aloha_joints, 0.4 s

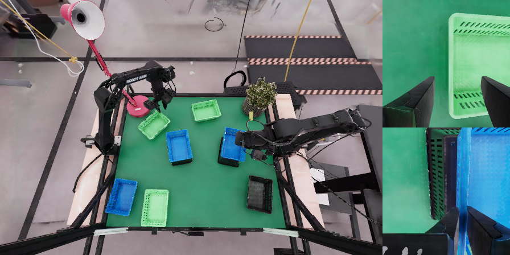R joints 9 64 50 -61 6 -70, -8 -240 136, 7 28 -96, 21 94 29, 5. L joints 47 122 98 -82 16 90, 215 186 97, -39 -4 -92, -70 66 27, 37. Camera -252 8 922, 40 2 -92, 1 -100 -1
[0.820, 2.129, 1.710, -1.429, 0.279, 1.564, 0.47, 0.151, 1.116, 0.874, -1.060, 0.113, -1.218, 0.07]

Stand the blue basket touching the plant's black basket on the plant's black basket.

[0.815, 2.126, 1.670, -1.389, 0.279, 1.562, 0.46, 0.146, 1.111, 0.843, -1.033, 0.103, -1.226, 0.00]
